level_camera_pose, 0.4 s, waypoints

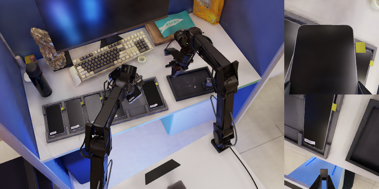R 142 1054 740, -33 92 -20, 79 39 47, 7. L -70 1085 685, 2 86 52, 78 -34 53, 76. Camera 1209, -1 86 52, 100 1 0
R535764435467592480579539547007 L483771421502586552578466553076

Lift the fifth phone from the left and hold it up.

R524755426446580474578559519000 L482768420522588542560454565062
